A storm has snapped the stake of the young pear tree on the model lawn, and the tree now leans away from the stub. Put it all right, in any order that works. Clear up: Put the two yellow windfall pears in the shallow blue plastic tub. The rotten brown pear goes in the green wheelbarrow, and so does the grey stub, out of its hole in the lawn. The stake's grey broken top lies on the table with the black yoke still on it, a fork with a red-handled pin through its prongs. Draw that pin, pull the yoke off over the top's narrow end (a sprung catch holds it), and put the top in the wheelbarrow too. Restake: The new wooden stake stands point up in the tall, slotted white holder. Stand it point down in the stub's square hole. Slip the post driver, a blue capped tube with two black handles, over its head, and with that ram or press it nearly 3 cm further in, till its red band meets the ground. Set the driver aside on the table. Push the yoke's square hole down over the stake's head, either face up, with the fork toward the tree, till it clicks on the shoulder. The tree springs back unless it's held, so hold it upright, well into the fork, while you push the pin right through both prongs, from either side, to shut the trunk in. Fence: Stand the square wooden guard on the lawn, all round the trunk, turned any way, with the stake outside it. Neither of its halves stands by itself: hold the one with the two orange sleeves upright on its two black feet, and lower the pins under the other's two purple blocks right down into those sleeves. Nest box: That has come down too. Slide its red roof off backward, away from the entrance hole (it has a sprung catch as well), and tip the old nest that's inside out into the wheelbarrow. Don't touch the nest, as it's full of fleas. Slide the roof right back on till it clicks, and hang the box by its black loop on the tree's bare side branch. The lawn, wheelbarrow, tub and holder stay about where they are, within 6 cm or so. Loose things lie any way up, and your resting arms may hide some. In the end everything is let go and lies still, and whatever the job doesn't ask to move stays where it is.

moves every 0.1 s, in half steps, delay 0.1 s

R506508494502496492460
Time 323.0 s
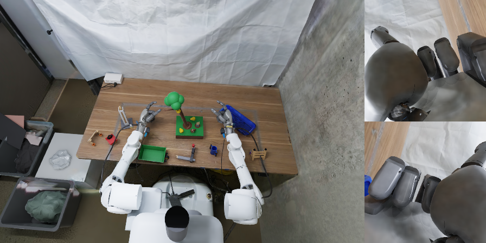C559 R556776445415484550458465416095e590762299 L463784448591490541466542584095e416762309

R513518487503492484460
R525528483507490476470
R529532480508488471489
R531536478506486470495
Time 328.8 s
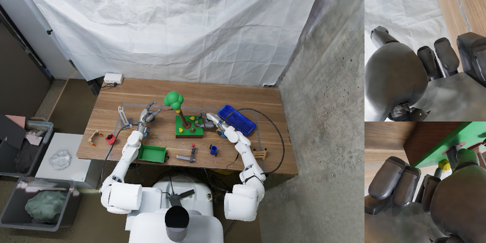C559 R532806434423564503506512401040e591750323 L463784448591490541466542584095e416762309

R492510500
R498510498e492498508
R500508496
R500508496498498500493
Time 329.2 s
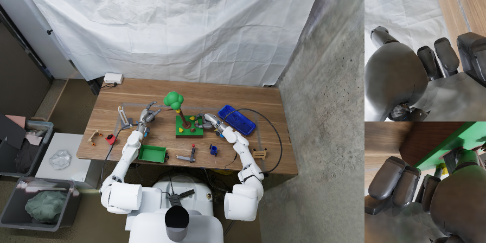C559 R530807434423563503506512401040e589750324 L463784448591490541466542584095e416762309

R500510496498498500493e494498506
R500510498498500498487
R502508500498502498487
R506510502498502498487
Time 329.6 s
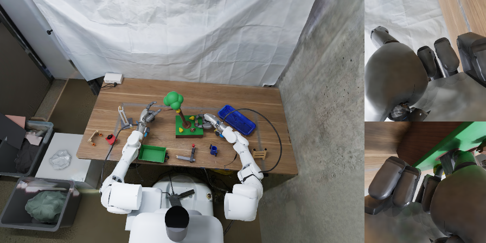C559 R529807433422563502507512401024e588750324 L463784448591490541466542584095e416762309

R510510501498502498489
R512510503498502498491
R510510503498502498494
R510510503498502498494
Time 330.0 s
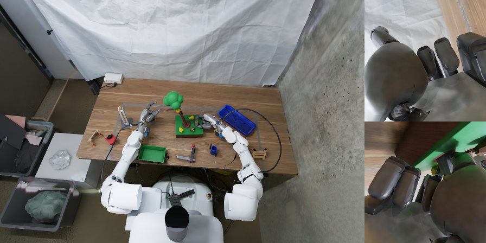C559 R528807433422563501508512401017e588750324 L463784448591490541466542584095e416762309

R512510503
R512510503
R512510503
R510510503
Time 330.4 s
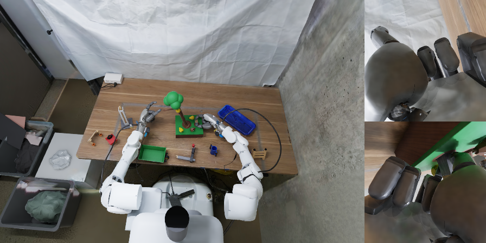C559 R528807433422563501508512401017e588750325 L463784448591490541466542584095e415761308

R510510503
R512510503
R512510503
R512510503
R508506504 L484478493498502504500
R504502504 L467458486498502506500
R500496506500500500490 L457442482500502508500
R498490506 L461444480498504508500
R498478506 L475466487498504506500
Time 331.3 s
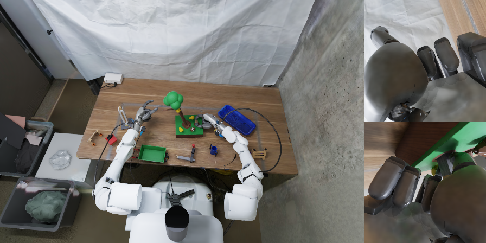C559 R528807433422563501508511401017e589750324 L458777446592494540466542584095e409759305

R498466504 L490486495
R500454504
R500446504
R506460500
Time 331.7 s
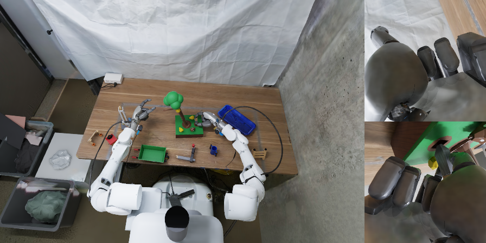C559 R527801434422563501508511401017e592750322 L455774445592496539466542584095e405756303

R510466497
R529456490508492494490
R549450481511486487490
R542466492509492489490
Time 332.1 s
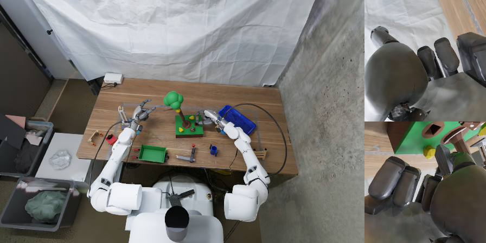C559 R530794432424565499513513402017e596749319 L455774445592496539466542584095e405756303

R533470484513488485490
R528472462517480479490
R505478454517478479490
R473490451515480481490
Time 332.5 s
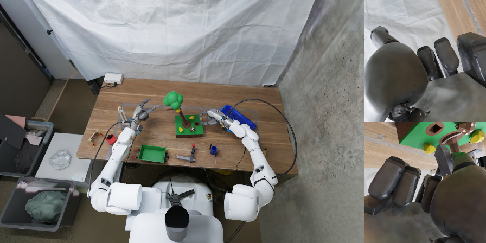C559 R535789427432574498525520405017e603745317 L455774445592496539466542584095e405756303

R455500452513484485490
R453506451511484485490
R451508449511484483490
R445506447513484483490
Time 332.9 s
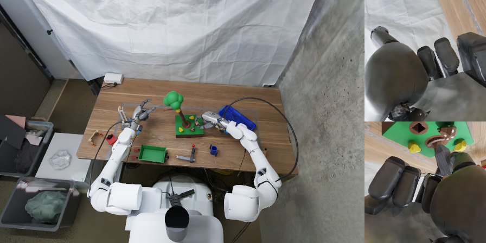C559 R527789418442581498538525411017e606744313 L455774445592496539466542584095e405756303

R443506445513482485490
R445508445511482485490
R445506447511484485490
R445506447511484483490
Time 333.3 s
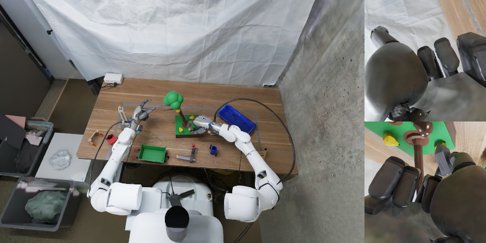C559 R516790408452588499551527418017e607745310 L455774445592496539466542584095e405756303

R443508445511482483490
R443506445513482485490
R443504447513482485490
R441506445511482485490
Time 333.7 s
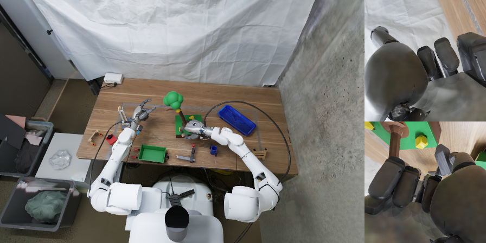C559 R505791398462593503563528427017e606746309 L455774445592496539466542584095e405756303

R439504447511482485490
R439502447511482485490
R439500447513482485490
R439500449513482485490
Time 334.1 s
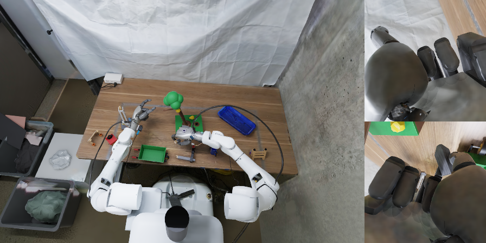C559 R494793388473596506574525437017e604749310 L455774445592496539466542584095e405756303

R435504452511482485490
R433506456511484485490
R436506460511484487490
R430510468511484489490
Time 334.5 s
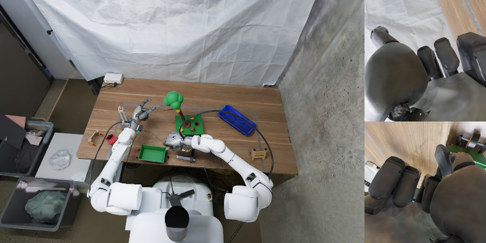C559 R483795379483598512583521448017e598752313 L455774445592496539466542584095e405756303

R429516478509486489490
R427520482507488490490
R427524484507488490490
R433526486508488492490
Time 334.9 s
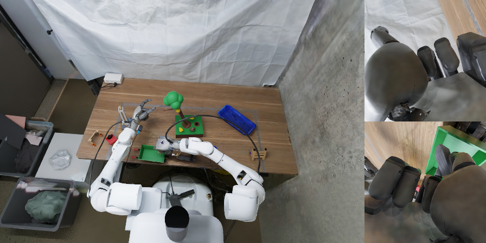C559 R469799375489598517588517457017e588755317 L455774445592496539466542584095e405756303

R443524487506490492490
R468514494504494496490
R484518497
R494528500502498498490
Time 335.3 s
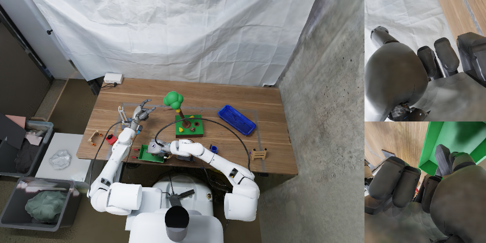C559 R460803373492598520591515462017e580756321 L455774445592496539466542584095e405756303

R496532496
R494526494
R496516496
R498514498
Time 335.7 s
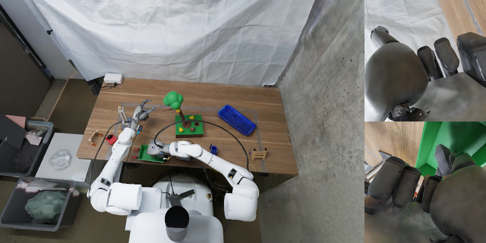C559 R459808373493597521592515463017e579757320 L455774445592496539466542584095e405756303

R500514500
R500518500
R502520498
R500518498
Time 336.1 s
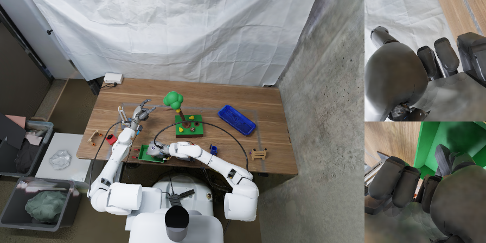C559 R459810373493597521592515463017e578757320 L455774445592496539466542584095e405756303

R502512498
R502506500
hold
hold
